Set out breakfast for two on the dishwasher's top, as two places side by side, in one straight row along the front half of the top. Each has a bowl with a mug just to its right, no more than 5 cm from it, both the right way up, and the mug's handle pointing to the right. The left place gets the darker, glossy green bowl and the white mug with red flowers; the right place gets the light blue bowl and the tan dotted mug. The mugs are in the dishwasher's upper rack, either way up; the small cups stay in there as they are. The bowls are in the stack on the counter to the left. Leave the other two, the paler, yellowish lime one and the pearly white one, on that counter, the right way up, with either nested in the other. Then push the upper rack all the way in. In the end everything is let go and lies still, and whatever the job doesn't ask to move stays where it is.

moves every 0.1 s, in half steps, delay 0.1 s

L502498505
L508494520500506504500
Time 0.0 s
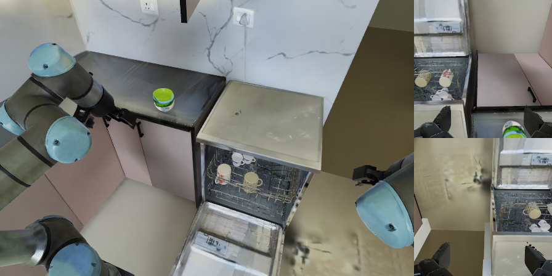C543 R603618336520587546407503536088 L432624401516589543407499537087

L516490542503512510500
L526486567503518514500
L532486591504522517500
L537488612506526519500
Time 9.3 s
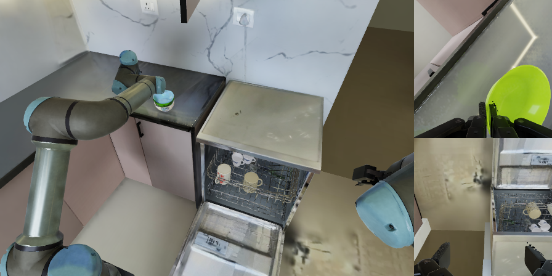C543 R603618336520587546407503536088 L401687533485590542469456584005

L500532500
L500528500
L500524500
L501522498
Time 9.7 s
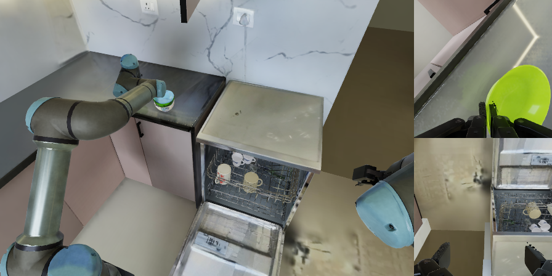C543 R603618336520587546407503536088 L401691533485590542469456584005

L501516498498500499521
L501512498498500499521
L501508498498500499521
L500506500500500500508
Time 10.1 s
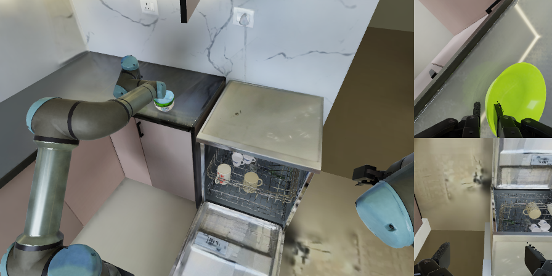C543 R603618336520587546407503536088 L401693533485590541469456584027

L501498496
L503486493
L503476491
L503470491
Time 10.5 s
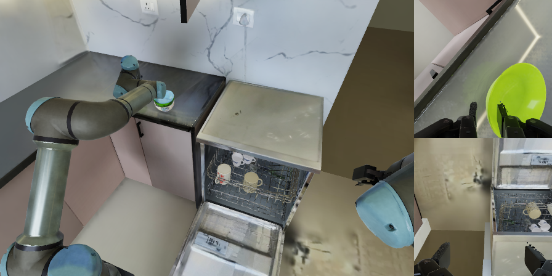C543 R603618336520587546407503536088 L401691532485590541469456584026

L502470494
L501464496
L503476499
L503474499
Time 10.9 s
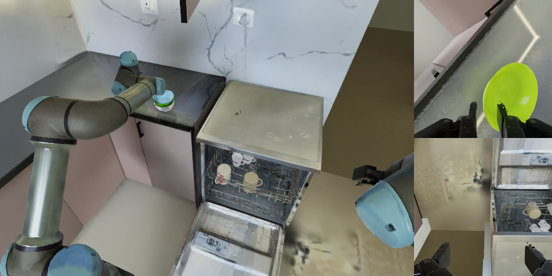C543 R603618336520587546407503536088 L401686531485590541469456584026

L503474499
L501476498
L502488501
hold
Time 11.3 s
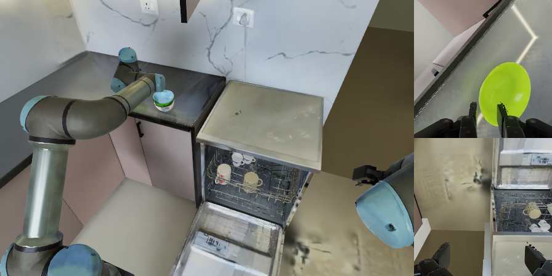C543 R603618336520587546407503536088 L402683531485590541469456584026

hold
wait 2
L510498495497506501500
L537490482496520500500
L573480463491542501500
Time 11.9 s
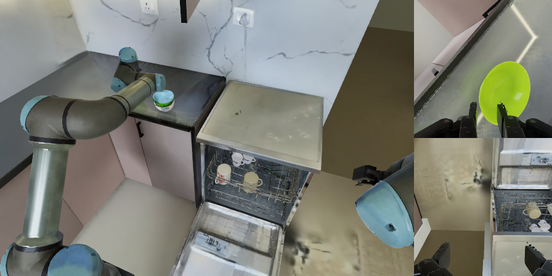C543 R603618336520587546407503536088 L404682530486590541472457586026

L604468445489562500500
L619464431489574500500
L621460421490576498500
L612462422494570498500
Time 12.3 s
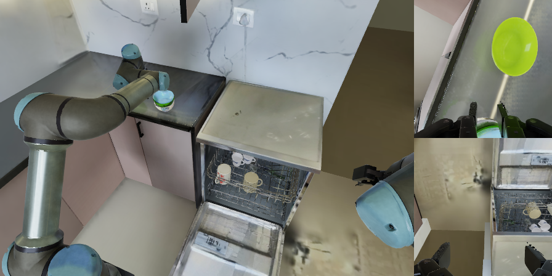C543 R603618336520587546407503536088 L423676519503593537510463592026

L591468434496558499500
L560480454498538499500
L527490478498518499500
L507498492
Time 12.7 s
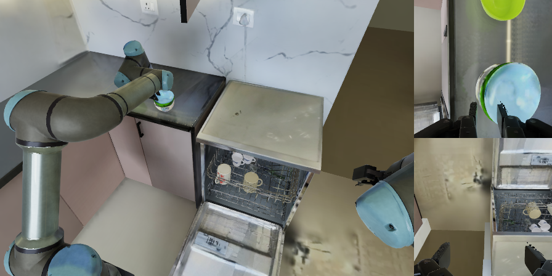C543 R603618336520587546407503536088 L436672510513593533535464587026

hold
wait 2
L497508503500500500493
L493514508500500500493
L491522514500500500493
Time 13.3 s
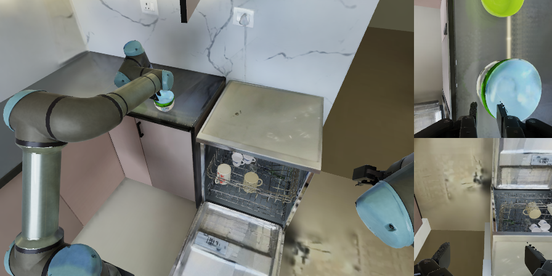C543 R603618336520587546407503536088 L436673510513593533535464587019

L493526514
L494526515
L495526513
L496524511
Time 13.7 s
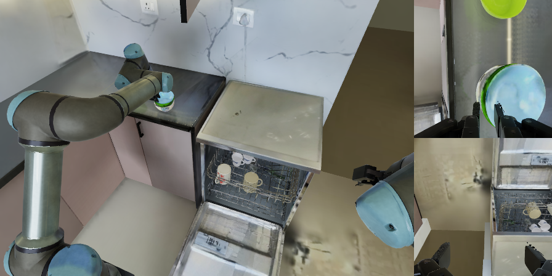C543 R603618336520587546407503536088 L434677513513593533535465587019

L498522510
L500522511
L503524510
L502520507499500502490
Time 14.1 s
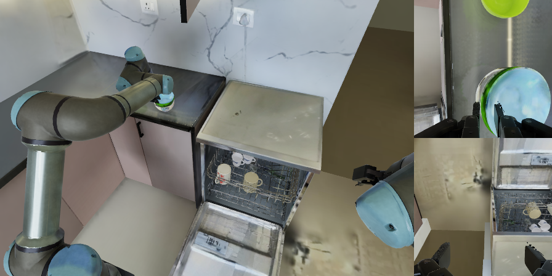C543 R603618336520587546407503536088 L434680514513593533535465587019

L500514504499500502490
L500512504499500502491
L502510505
L503508503500500500491
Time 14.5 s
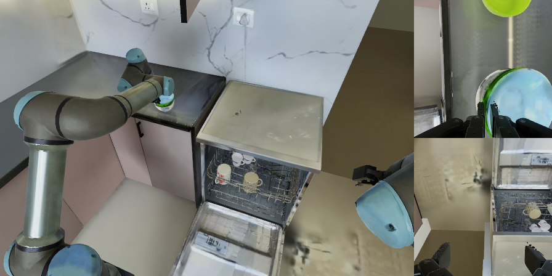C543 R603618336520587546407503536088 L434682515512594533535465587009

L501506503500500500491
L500504500500500500492
L500504500500500500495
L500504500500500500495
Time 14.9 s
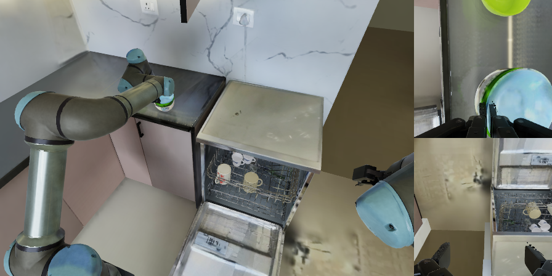C543 R603618336520587546407503536088 L435683515513594533535465587005

L500504500500500500495
hold
hold
hold
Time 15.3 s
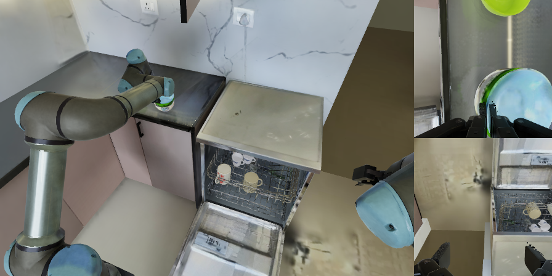C543 R603618336520587546407503536088 L435683515513593533535465587005

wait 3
L500490500
L500480500
L500470500
L499462502
L501458503
L501460503
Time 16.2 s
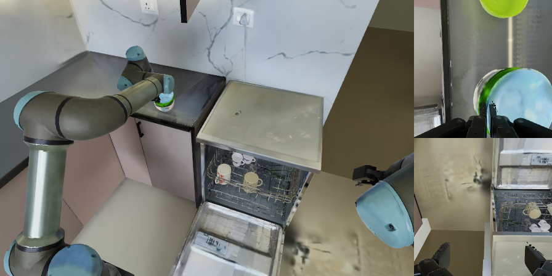C543 R603618336520587546407503536088 L434679515512594532535465587005

L501460503
L499460502
L499458502
L499460502
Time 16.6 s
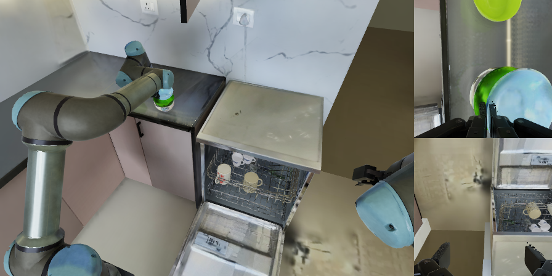C543 R603618336520587546407503536088 L434674515512594532535465587005

L499460502
L499460502
L499470502
L499480502
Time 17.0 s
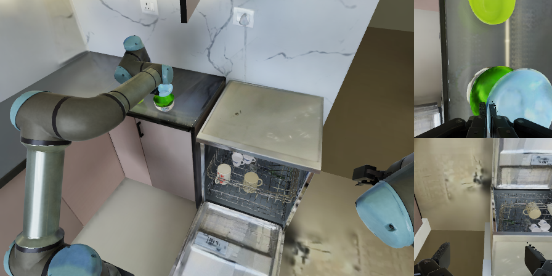C543 R603618336520587546407503536088 L434668515512594532535465587005

L500490500
L500490500
L500490500
L501490503
L499492502
L499492502
L500496500
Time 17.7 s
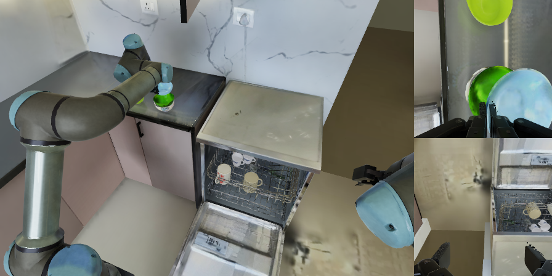C543 R603618336520587546407503536088 L435668515512594533535465587005

L500496500
L500496500
L500494500
L500494500
L500496500
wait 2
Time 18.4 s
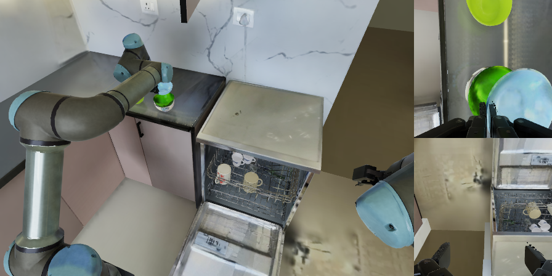C543 R603618336520587546407503536088 L434667515513594533535465587005

hold
L532506499498508499495
L621520492498526499495
L745540472498552499495
L701536475499542502495
L759546447499556502495
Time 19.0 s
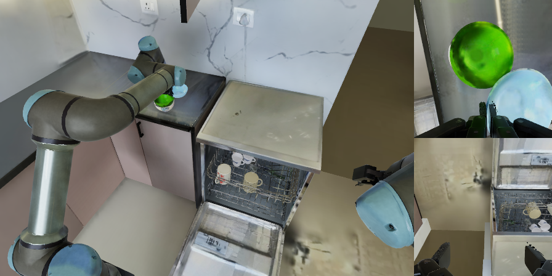C543 R603618336520587546407503536088 L466672511520594528554465576005

L819558405500570500495
L790552409498564499495
L784554379498564499495
L793558344500570500495
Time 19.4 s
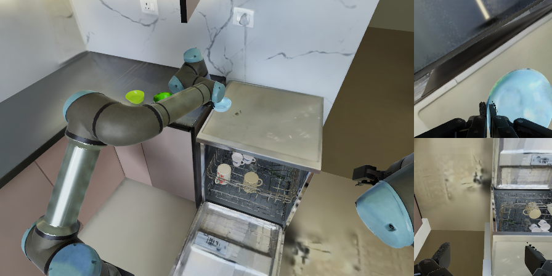C543 R603618336520587546407503536088 L509679498528594520577465554005

L766554354501562498495
L715546354501554498496
L674540364501544498496
L680540356500548500496
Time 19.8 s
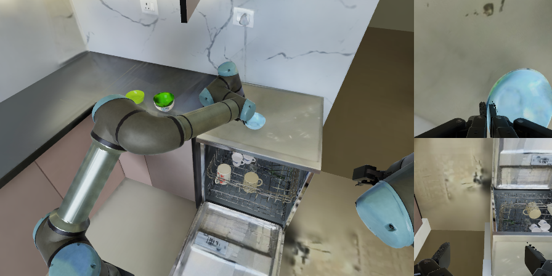C543 R603618336520587546407503536088 L558688468535593507592464519004

L578522433500520500496
L520508482498506499496
L501506498
hold
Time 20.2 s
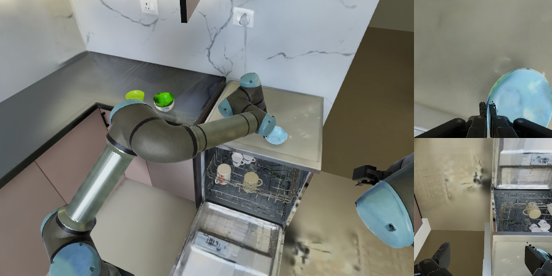C543 R603618336520587546407503536088 L568691459536593504593464511004

hold
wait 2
L500512500
L500522500
L500526500
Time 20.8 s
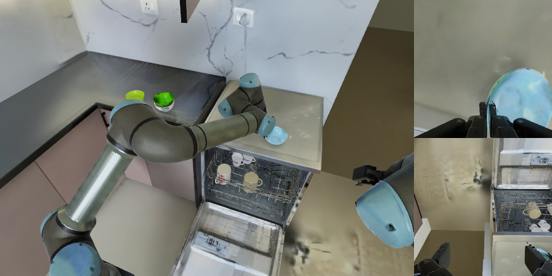C543 R603618336520587546407503536088 L568692459536593504593464511004

L500522500
L500516500
L500514500
L500510500500500500522
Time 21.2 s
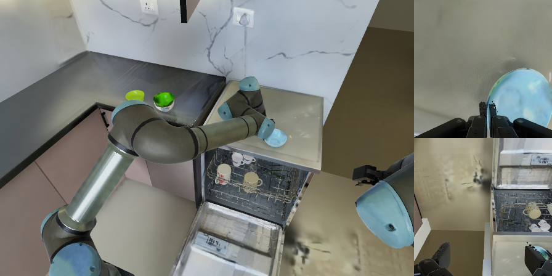C543 R603618336520587546407503536088 L568695459536593504593464511004

L498508499499500502522
L498508499499500502522
L500502500501500503509
L497490501
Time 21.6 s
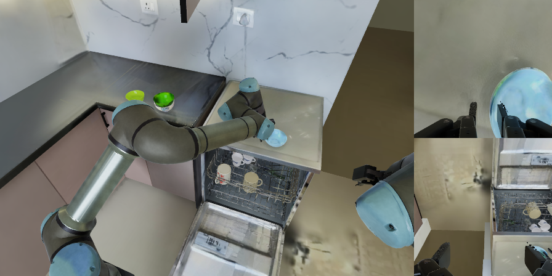C543 R603618336520587546407503536088 L568696459536593504593464511026

L494480500
L494468500
L494462500
L496462500
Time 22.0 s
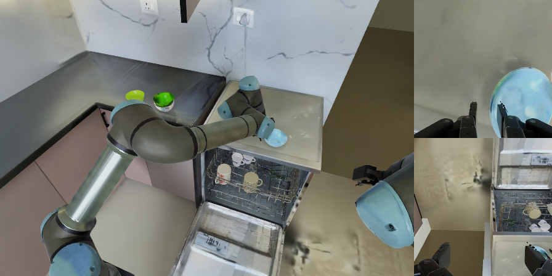C543 R603618336520587546407503536088 L566693459535594504593465510026

L497460501
L499470502
L500470500
L500468500
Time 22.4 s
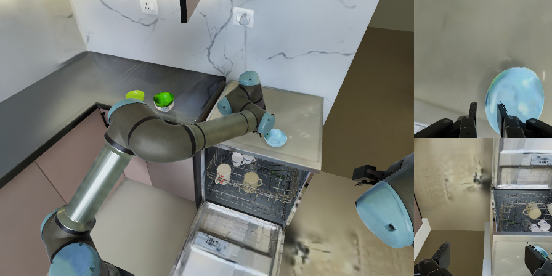C543 R603618336520587546407503536088 L566689459535594504593465510026

L500472500
L500482500
L500492500
L500494500
